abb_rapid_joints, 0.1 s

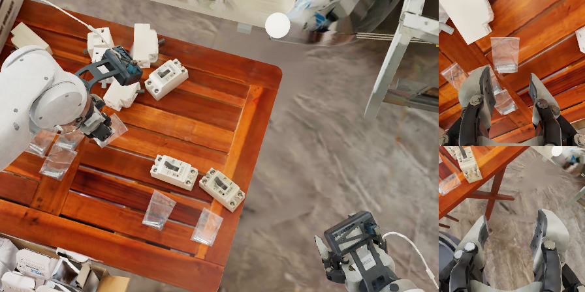R joints -42 -24 -2 -112 -30 11 7, 411 -114 118, 60 60 -53, 71 -71 0, 53. L joints 48 -49 -34 -69 32 -15 -62, 497 318 68, 20 -13 -97, -54 -84 0, 43. Camera 157 -1 1104, 33 10 -94, 29 -96 0
T_ROB_R: MoveAbsJ [-42.3,-24.2,-1.8,-112.4,-29.9,10.8,6.8], vmax, fine, tool0;
T_ROB_R: g_MoveTo 53.0;
T_ROB_L: MoveAbsJ [48.3,-48.6,-34.3,-68.6,32.3,-15.2,-62.0], vmax, fine, tool0;
T_ROB_L: g_MoveTo 42.6;

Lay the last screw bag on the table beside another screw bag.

T_ROB_R: g_MoveTo 54.2;
T_ROB_L: MoveAbsJ [48.2,-49.3,-34.0,-66.3,32.9,-16.7,-60.8], vmax, fine, tool0;
